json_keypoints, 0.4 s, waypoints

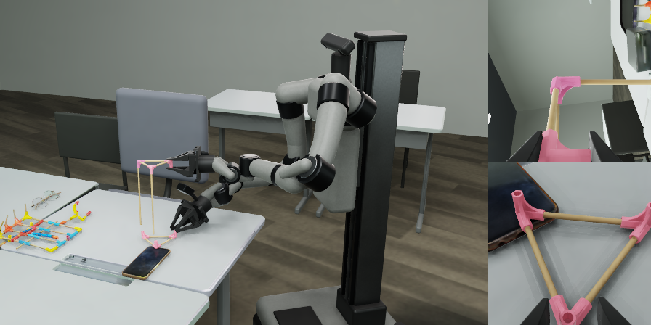R 558 7 30, 80 46 -39, 46 -88 -9, 25. L 565 -12 240, 96 -29 -1, 3 15 -99, 24. Base. Camera 736 1606 832, -23 -91 -34, -97 24 0
{"right": {"points": [462.5, -48.1, 77.0, 548.1, 26.7, 32.5, 568.9, -13.0, 28.5]}, "left": {"points": [449.9, 23.3, 241.6, 565.3, -8.6, 218.3, 564.0, -14.9, 261.4]}, "base": [0.0, 0.0, 0.000]}

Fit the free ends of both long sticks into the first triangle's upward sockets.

{"right": {"points": [462.9, -47.0, 75.8, 548.2, 28.8, 32.4, 569.7, -11.2, 28.6]}, "left": {"points": [449.9, 24.1, 238.0, 564.7, -9.7, 224.6, 564.4, -12.6, 244.4]}}
